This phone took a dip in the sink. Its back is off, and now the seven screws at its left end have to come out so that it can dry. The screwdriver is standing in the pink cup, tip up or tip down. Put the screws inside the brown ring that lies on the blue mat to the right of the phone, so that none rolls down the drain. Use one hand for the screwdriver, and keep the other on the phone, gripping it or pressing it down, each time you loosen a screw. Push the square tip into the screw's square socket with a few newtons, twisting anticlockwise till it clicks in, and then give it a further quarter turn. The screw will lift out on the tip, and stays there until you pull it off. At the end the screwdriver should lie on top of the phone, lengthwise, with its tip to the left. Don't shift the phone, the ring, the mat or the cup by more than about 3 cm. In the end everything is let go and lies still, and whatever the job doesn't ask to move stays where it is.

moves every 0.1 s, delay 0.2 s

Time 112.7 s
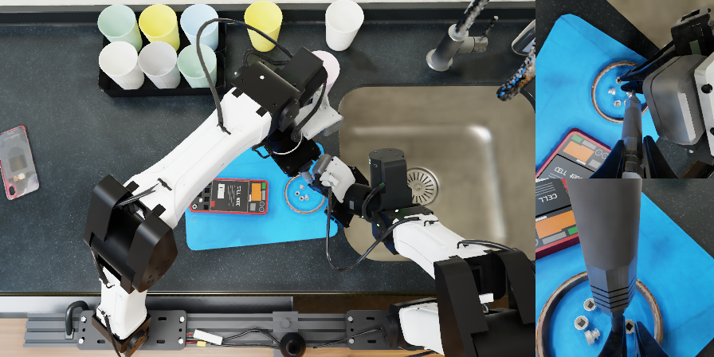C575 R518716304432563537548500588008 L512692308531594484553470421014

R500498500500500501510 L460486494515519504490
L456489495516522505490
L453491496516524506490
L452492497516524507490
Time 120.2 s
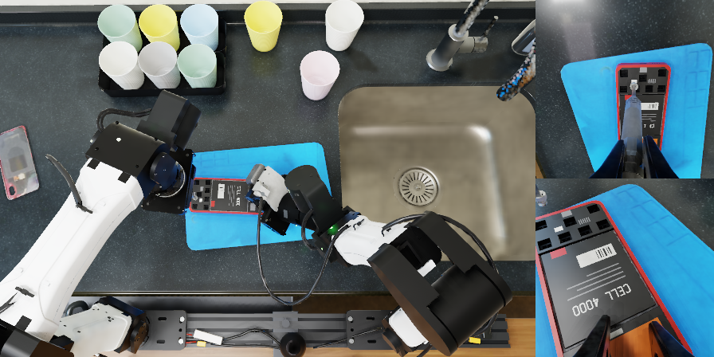C575 R487717301429560536545501589025 L459687297504600509513491599014

R519470502503501501500 L501495498506575510490
R527470503505500503500 L509495501504560506490
R535474502506499504500 L517494504502543501490
R537478498506497504500 L523493507501528498490
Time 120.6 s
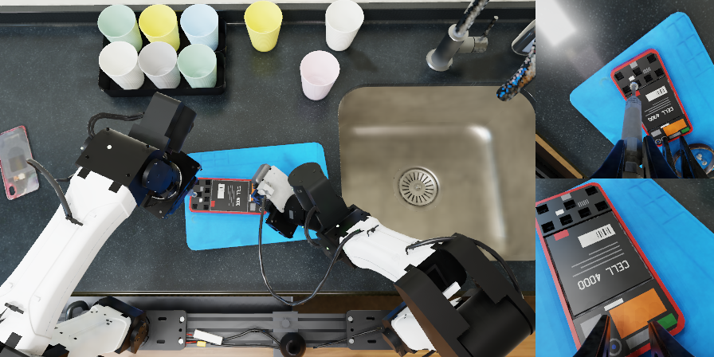C575 R493714299434567534548503587025 L459686297505599511564488576014

R537481495506495504500 L531491510500523495490
R535481494507493505500 L537490510500521493490
R533482494507492505500 L539490509499519492490
R525488495508492505500 L544491508498520492490
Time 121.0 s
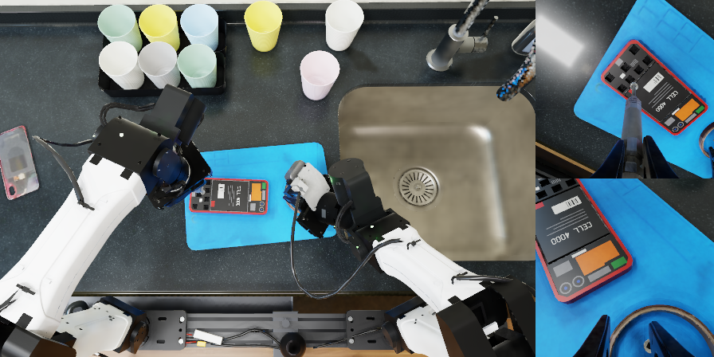C575 R508712299436568536553504585025 L463686299507599508583489554014

R517493497509492505500 L548492509498522491490
R509495496508492504500 L540493505498518492490
R500498498507493504500 L541494502498518491490
R494502500505494503500 L545493502498519491490
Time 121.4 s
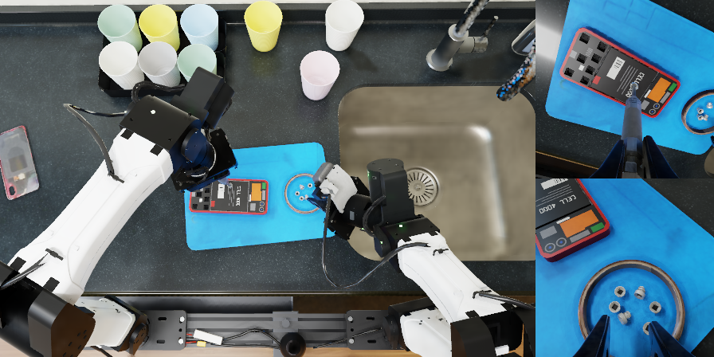C575 R519712298435567537552504585025 L475686303515599503591485538014

R494503500504495503500 L540493501498517492490
R496499499503496503500 L542495499497518491490
R497494499504496503500 L545496499497519490490
R497492500504497503500 L542495497498517491490
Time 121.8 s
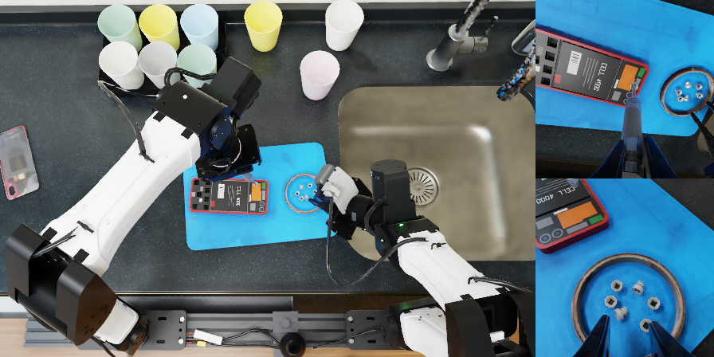C575 R519714298434566536550503587025 L486688306521598497595480523014

R496492500504497503500 L539498494498517492490
R497492500504497503500 L536498493498515492490
R497493500504497503500 L535498494498514492490
R498494500503498502500 L531498493498513493490
